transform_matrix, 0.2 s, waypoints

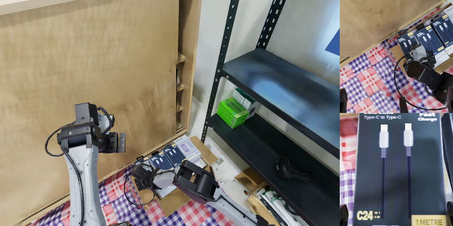R 313 197 267, 47 21 -86, 44 -90 2, 97. L 272 291 688, 44 -1 -90, 0 -100 1, 98. Camera -90 72 1264, 66 -1 -75, -4 -100 -2
right matrix: 0.765 0.438 0.472 0.313 0.382 -0.899 0.215 0.197 0.518 0.016 -0.855 0.267; gripper: 0.097
left matrix: 0.897 -0.004 0.441 0.272 -0.001 -1.000 -0.007 0.291 0.441 0.006 -0.897 0.688; gripper: 0.098

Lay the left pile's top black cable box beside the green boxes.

right matrix: 0.771 0.429 0.470 0.312 0.370 -0.903 0.217 0.197 0.518 0.006 -0.856 0.264; gripper: 0.098
left matrix: 0.897 -0.003 0.442 0.272 -0.001 -1.000 -0.007 0.291 0.442 0.006 -0.897 0.688
